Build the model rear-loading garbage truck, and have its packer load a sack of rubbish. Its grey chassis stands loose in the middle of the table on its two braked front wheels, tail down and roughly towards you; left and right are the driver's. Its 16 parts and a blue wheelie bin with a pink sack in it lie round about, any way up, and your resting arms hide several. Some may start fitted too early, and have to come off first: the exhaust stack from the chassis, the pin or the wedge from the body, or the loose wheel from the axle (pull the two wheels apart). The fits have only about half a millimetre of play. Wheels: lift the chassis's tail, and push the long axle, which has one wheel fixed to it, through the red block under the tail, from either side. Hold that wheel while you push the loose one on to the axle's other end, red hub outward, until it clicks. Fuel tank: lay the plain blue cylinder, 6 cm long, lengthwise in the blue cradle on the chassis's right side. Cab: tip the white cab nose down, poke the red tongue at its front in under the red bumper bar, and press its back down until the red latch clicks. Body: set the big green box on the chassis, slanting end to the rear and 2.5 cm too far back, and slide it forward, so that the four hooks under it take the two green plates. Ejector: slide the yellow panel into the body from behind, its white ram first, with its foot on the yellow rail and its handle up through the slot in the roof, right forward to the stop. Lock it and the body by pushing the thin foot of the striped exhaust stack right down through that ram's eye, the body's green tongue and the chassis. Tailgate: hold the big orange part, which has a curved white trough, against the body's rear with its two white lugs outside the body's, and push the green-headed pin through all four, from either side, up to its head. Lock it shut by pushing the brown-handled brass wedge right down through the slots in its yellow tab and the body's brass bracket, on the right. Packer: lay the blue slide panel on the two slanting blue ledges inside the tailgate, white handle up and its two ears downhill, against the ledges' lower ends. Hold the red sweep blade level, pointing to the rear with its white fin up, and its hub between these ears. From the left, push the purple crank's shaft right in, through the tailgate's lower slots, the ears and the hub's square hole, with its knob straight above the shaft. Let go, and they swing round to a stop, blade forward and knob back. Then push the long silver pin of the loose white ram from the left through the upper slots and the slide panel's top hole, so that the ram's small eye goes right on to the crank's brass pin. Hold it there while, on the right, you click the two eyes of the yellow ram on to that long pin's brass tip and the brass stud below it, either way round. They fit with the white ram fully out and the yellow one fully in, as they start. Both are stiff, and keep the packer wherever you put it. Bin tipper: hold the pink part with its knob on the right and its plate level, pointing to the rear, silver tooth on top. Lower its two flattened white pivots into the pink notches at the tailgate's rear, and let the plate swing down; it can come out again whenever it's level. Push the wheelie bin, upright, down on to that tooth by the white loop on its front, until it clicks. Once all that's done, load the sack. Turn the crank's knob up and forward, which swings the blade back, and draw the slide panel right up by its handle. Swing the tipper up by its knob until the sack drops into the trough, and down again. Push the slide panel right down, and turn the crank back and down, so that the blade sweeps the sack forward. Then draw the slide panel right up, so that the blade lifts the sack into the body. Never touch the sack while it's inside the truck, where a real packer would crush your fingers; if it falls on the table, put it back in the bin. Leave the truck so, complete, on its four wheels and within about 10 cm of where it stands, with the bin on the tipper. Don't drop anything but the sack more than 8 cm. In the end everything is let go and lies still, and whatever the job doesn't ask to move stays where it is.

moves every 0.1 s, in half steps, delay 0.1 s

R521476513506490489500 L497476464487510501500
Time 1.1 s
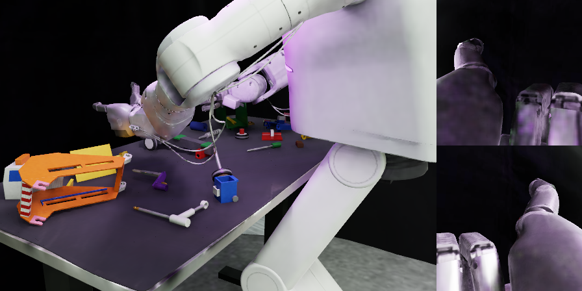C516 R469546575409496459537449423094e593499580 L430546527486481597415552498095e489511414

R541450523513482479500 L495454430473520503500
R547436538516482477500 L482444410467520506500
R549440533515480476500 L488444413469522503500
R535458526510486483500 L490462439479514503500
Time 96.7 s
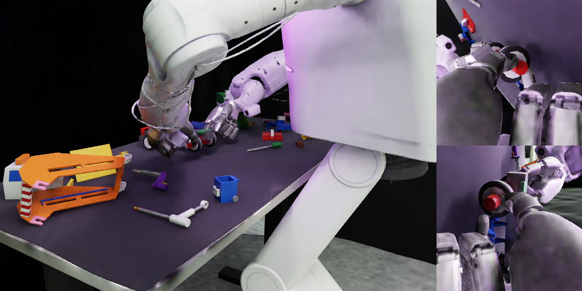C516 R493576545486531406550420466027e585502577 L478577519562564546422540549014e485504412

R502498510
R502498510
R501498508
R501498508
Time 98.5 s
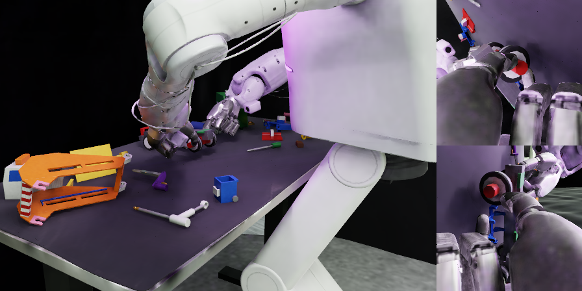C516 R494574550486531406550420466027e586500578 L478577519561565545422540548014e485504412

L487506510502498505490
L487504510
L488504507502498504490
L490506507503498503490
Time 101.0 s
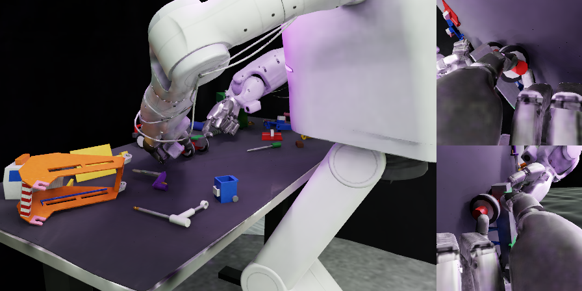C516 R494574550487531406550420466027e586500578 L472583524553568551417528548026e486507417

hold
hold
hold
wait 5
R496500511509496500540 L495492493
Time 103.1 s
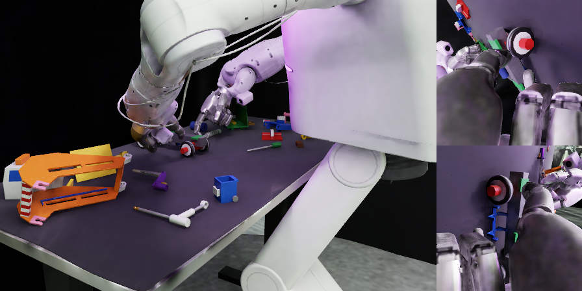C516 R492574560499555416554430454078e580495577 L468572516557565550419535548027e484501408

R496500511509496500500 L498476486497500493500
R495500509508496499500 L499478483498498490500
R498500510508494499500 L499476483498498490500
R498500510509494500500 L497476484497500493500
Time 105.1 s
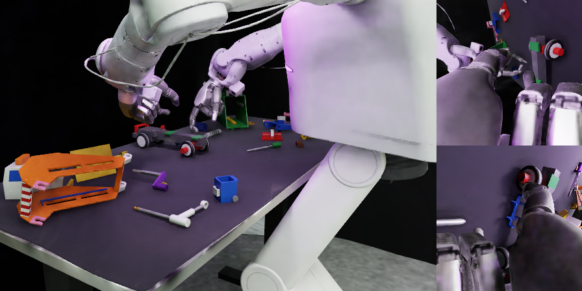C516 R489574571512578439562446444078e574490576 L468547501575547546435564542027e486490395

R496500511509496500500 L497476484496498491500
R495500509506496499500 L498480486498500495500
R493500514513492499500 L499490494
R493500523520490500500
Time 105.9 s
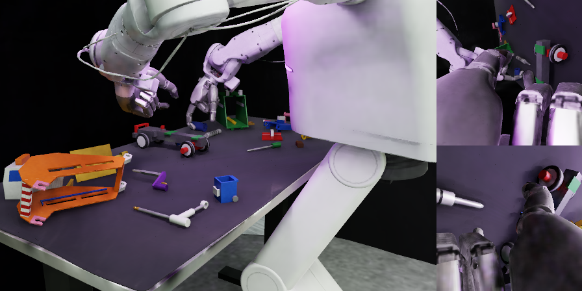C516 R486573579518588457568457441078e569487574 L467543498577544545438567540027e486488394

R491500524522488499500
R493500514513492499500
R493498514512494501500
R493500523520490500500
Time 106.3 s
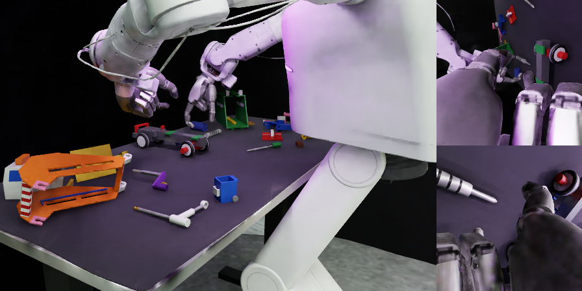C516 R485573583521593469572464441078e567486572 L467543498577544545438567540027e486488394

R492500526522488499500
R493500514513494499500
R493500514513494501500
R493500523520490500500
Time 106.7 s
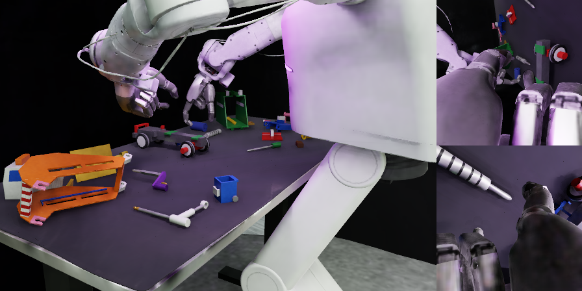C516 R484573587523596483576471441078e565485571 L467543498577545545438567540027e486488394

R492498526522488499500
R493498514511492500500
R493500514511492500500
R493500523520490500500
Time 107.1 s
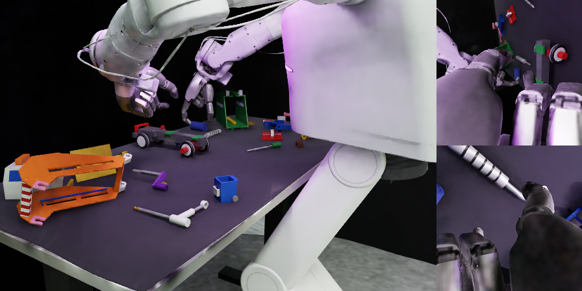C516 R483573592525597496579478444078e564484570 L467543498577545545438567540027e486488394

R491500524522490501500
R493500514513494501500
R493500514513492499500
R492500521517490499500
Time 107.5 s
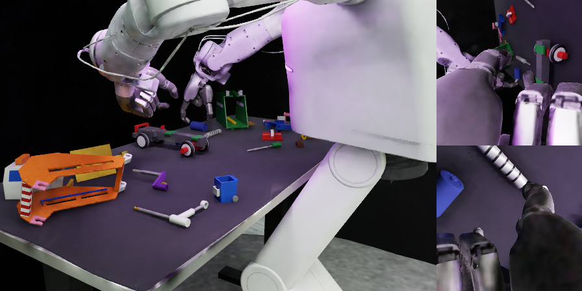C516 R481573597525596510583485446078e562484569 L467543498577545545438567540027e486488394

R493500518515492500500
R494500516513492501500
R494500516513492501500
R494498516513494501500
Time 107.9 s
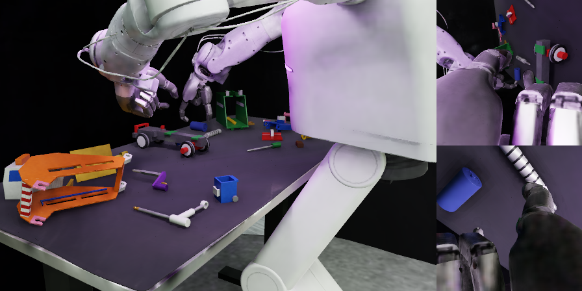C516 R480573600524595522586490450078e561484567 L467543498577545545438567540027e486488394

R495498513513494499500
R494500511511494500500
R493500510509494500500
R496500511509496500500
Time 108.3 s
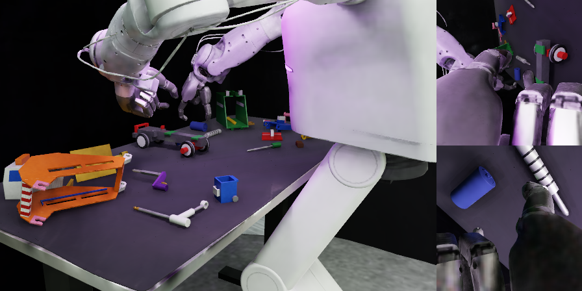C516 R479573603523592531588494453078e560484566 L467543498577545545438567540027e486488394

R497502508506496499500
R498502505504496500500
R497500503504496500500
R496500506506498499500
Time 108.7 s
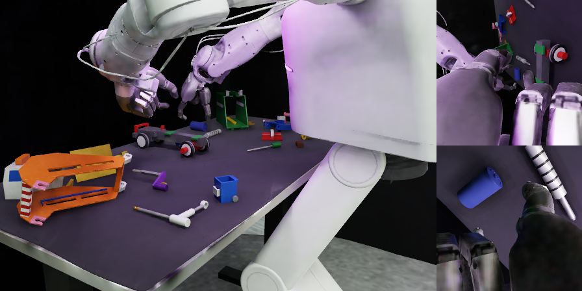C516 R479573605522591535589495455078e559484566 L467543498577545545438567540027e486488394

R496500506507498501500
R498502505506496499500
R499500507504496500500
R498500505504496500500
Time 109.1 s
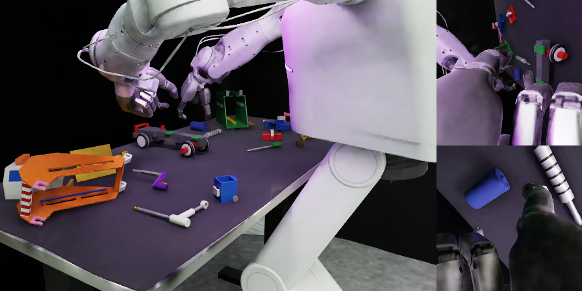C516 R478573606521589540590497457078e559485565 L467543498577545545438567540027e486488394

R499500507506498499500
R496500506506498499500
R495502504504496500500
R498502505504496500500
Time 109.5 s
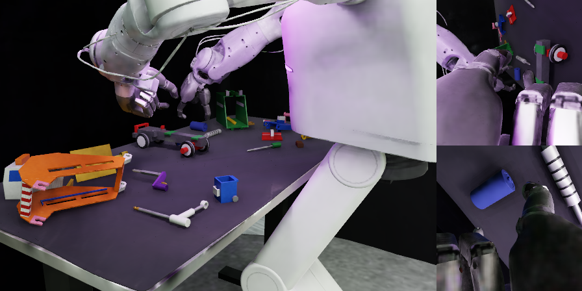C516 R478572608521587544591499459078e558485564 L467543498577545545438567540027e486488394

R498502505504498500500
hold
hold
hold
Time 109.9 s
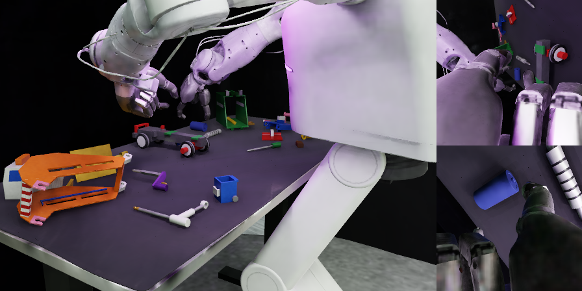C516 R477573609521586546591500459078e558486564 L467543498577545545438567540027e486488394

hold
R500502500500504500500
R501506502500508500500
R501508502500510500500
R501506502500510500500
R501506502500512500500
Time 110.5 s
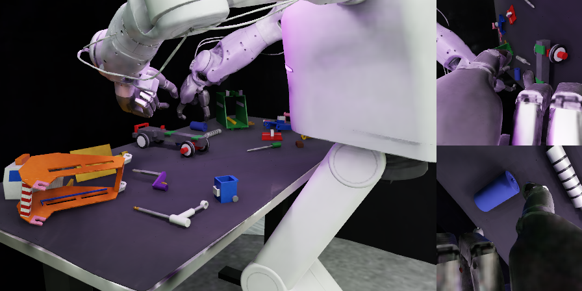C516 R477574609523586545589500454078e557488562 L467543498577545545438567540028e486488394

R501506502499512498500
R500508500499512498500
R500508500500510500500
R500508500500506500500
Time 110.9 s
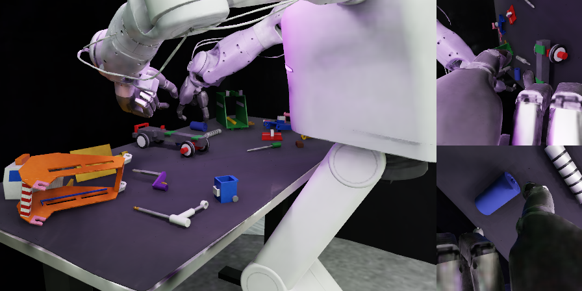C516 R477575610527586543585500447078e555492558 L467543498577545545438567540028e486488394

R501506502
R503508501497504499500
R503508503
R502508499500504500500
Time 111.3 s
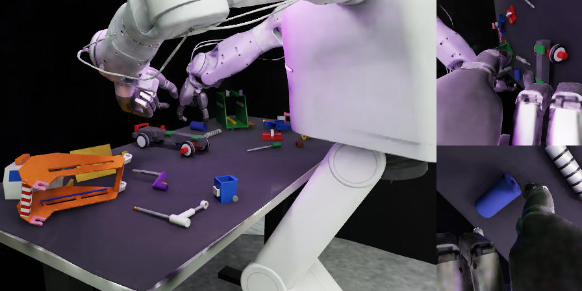C516 R478576611528586542584499445078e554494556 L467543498577545545438567540028e486488394

hold
R502504499
R503506503
R503508503
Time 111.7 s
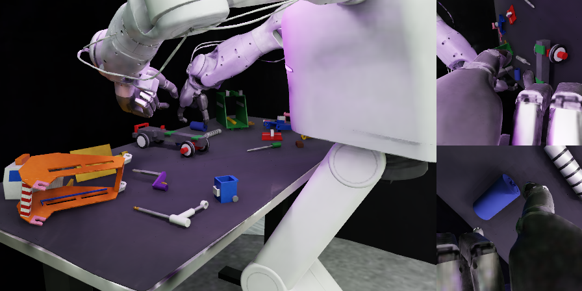C516 R478577611529586542583500444078e554496554 L467543498577545545438567540028e486488394

R503508501
R501506502
hold
R502506499
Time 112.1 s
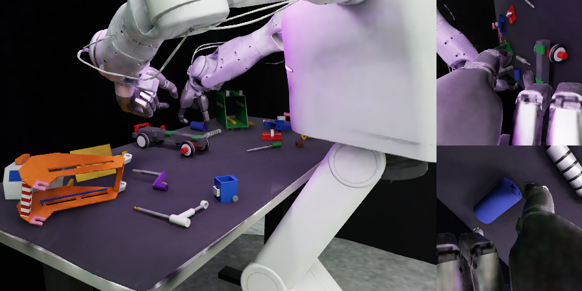C516 R478578611529586542583499444078e553498553 L467543498577545545438567540028e486488394

R503506503
R503506503
R501506502
R500504500e496516482
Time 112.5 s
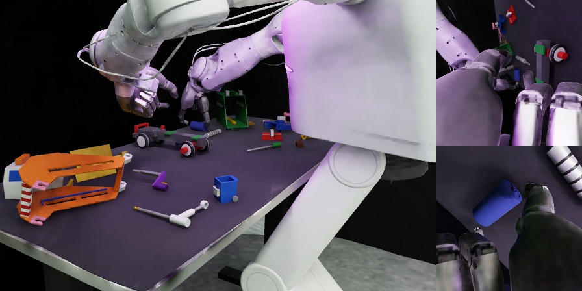C516 R479579612528586542583500444078e553500551 L467543498577545545438567540028e486488394

R501506497
R503506503
R502508504
R501504502
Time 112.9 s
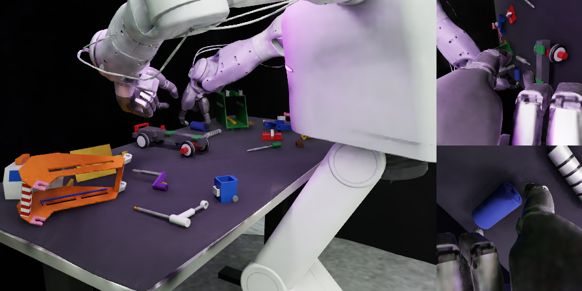C516 R479580612528586542583500444078e553502549 L467543498577545545438567540028e486488394

hold
hold
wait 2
R500500500500500500460
R500500500500500500460
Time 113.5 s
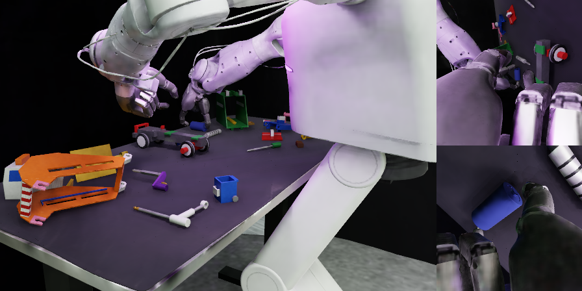C516 R479581612528586542583500444056e553502549 L467543498577545545438567540028e486488394

R500500500500500500460
R500500500500500500460
R500500500500500500460
hold
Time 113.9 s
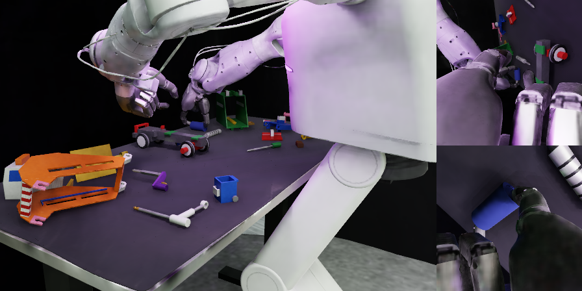C516 R479581612528586542583500444056e553501550 L467543498577545545438567540028e486488394

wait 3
R500482500
R500464500
R500466491498500505490e527422586
R503472488492502508490e527444560
R500482480490500507490
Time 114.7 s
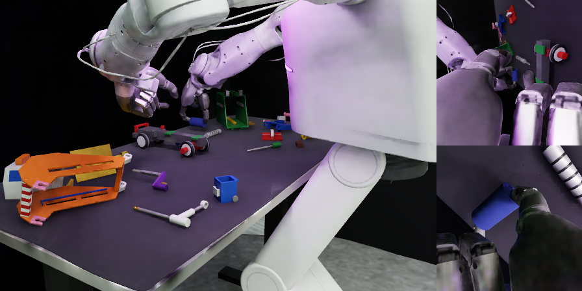C516 R479575610526588539583500444056e557491561 L467543498577545545438567540028e486488394

R499484478492500506490
R499484483493500505490
R498492481492500506490
R497496477490502507490
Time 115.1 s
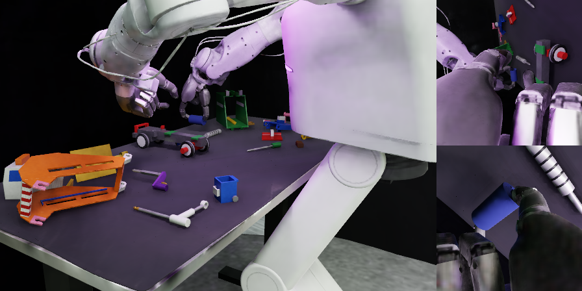C516 R479573605522591534583500445056e560486566 L467543498577545545438567540028e486488394

R498498475491500509490
R497498473491500509490
R498496475490502507490
R497496479492500506490
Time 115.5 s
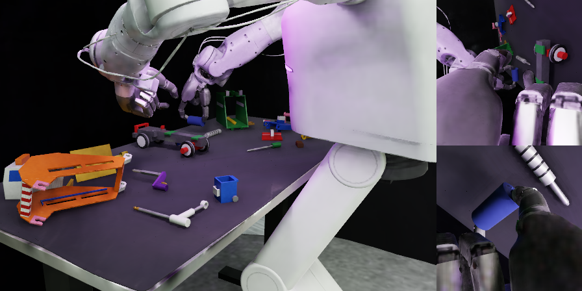C516 R478573599518595526583500445056e562484569 L467543498577545545438567540028e486488394

R497498479492500506490
R498498475490500507490
R498496475491500509490
R498496475491500509490
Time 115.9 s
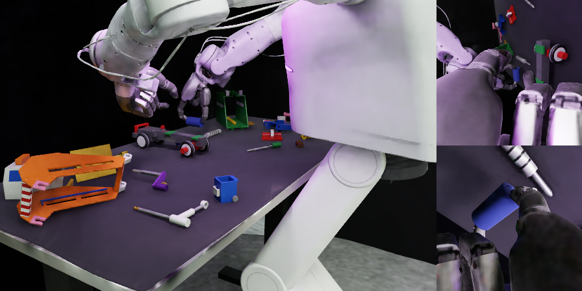C516 R478573593513597520583500445056e565483571 L467543498577545545438567540028e486488394

R498498475490500507490
R497498479492500506490
R497498479492500506490
R498498475490500507490
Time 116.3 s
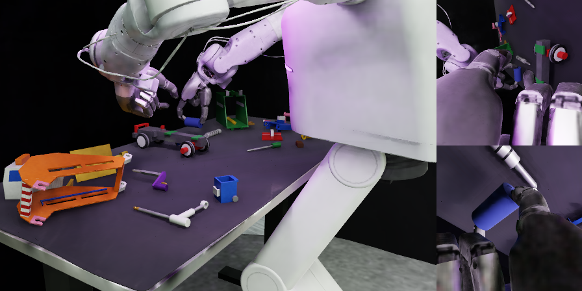C516 R477572589509599514584501445056e567483572 L467543498577545545438567540028e486488394

R497498473490500507490
R498498475490502507490
R498498475491502509490
R499498478492500506490
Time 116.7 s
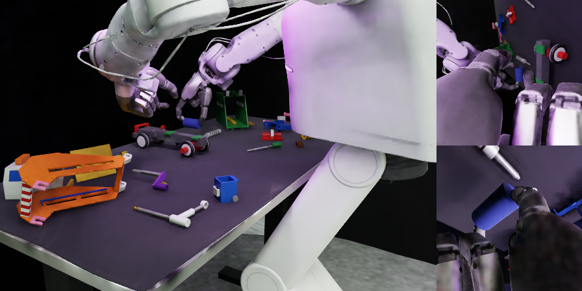C516 R476572582503600506583501445056e569483574 L467543498577545545438567540028e486488394

R498498477492500506490
R497498473490500507490
R498498475490500507490
R497498473490500507490
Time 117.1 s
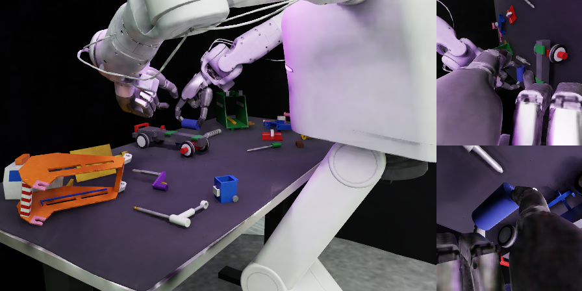C516 R476571577498600499584501445056e571484575 L467543498577545545438567540028e486488394

R497498473490500507490
R499498478492500506490
R499498478492500506490
R498498475490500507490
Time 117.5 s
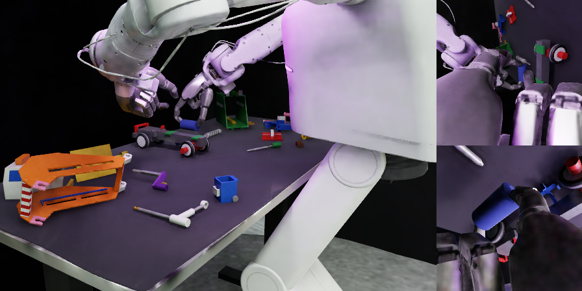C516 R475571571494600492584501445056e572485576 L467543498577545545438567540028e486488394

R497498473490500507490
R498500475490500507490
R499500478492500506490
R498498481493500505490
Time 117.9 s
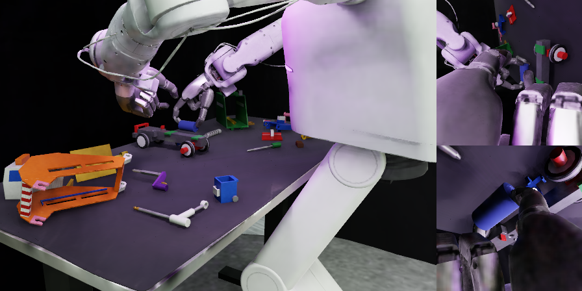C516 R475571566489598485584501446056e574486577 L467543498577545545438567540028e486488394

R497498484493500505490
R498498486495500504490
R499498487495500504490
R499498487495502504490
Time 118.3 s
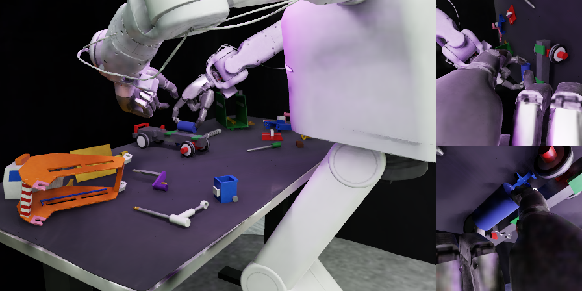C516 R474571563486597482584502446056e574487577 L467543498577545545438567540028e486488394

R499500487495502502490
R500500489495500502490e497494499
R500500489e497494499
R498496490497500503490
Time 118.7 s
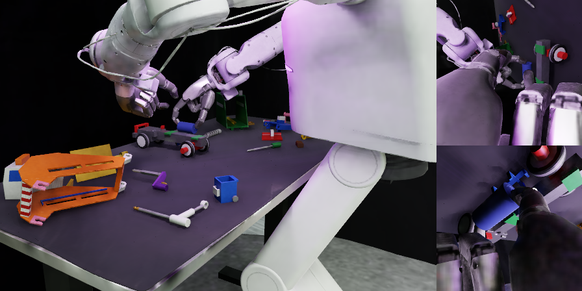C516 R475571560484596479584501445056e575487577 L467543498577545545438567540028e486488394

R499498492
R499500494496500502490
R498498495
R499498494497500503490
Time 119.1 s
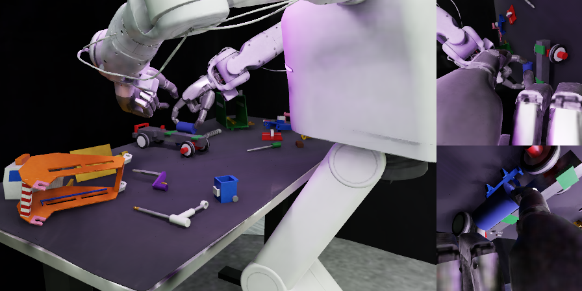C516 R474571559483596476584501445056e575487577 L467543498577545545438567540028e486488394

R499500494
R499500494498500501490
R499498494496500502490
R499498492
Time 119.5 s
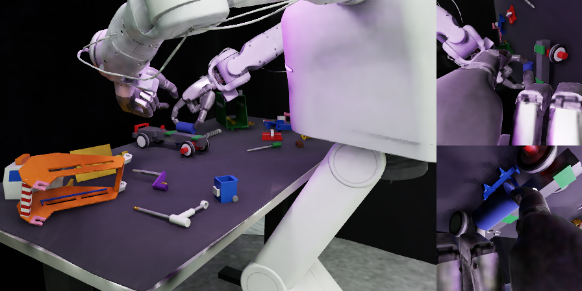C516 R474570557482595475584502445056e575487577 L467543498577545545438567540028e486488394

R499500494496500502490
R499500492
R499500494
hold
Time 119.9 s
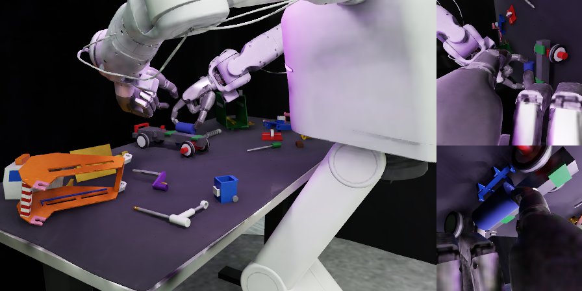C516 R474571556481594473584501446056e575488577 L467543498577545545438567540028e486488394

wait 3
R499502498499502503490
R499504498
R501506497
R499506498
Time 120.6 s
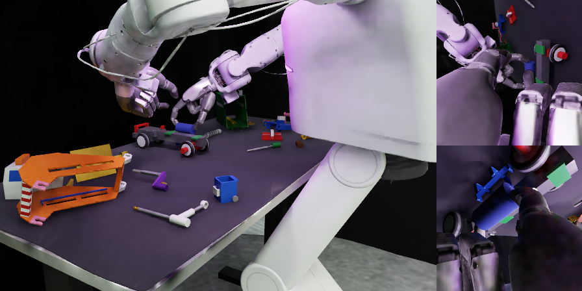C516 R474571555480594473583502445056e575488577 L467543498577545545438567540028e486488394

R499508498
R501508497
R500506496498502501490
R500506496
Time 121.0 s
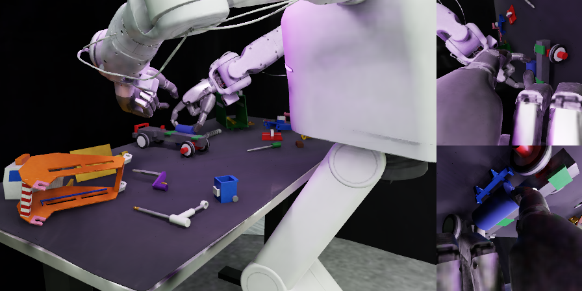C516 R474573555480594472583502444056e575489577 L467543498577545545438567540028e486488394

R499506498
R499506498
R501508497
R499508498
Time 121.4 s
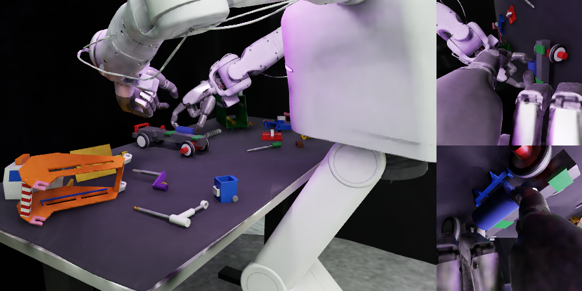C516 R474574554480594472583501444056e575490576 L467543498577545545438567540028e486488394

R499506498
R498506496
R499506498
R499506498
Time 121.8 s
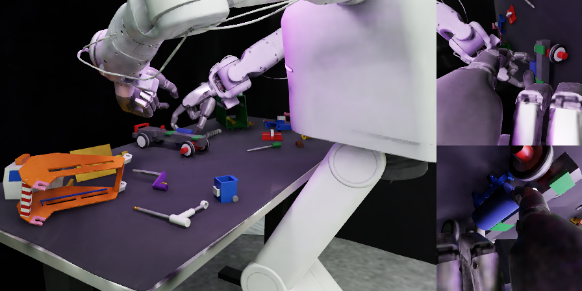C516 R474575554480594472583501444056e574491576 L467543498577545545438567540028e486488394

R499506498
R498506496
R499506498
R499506498
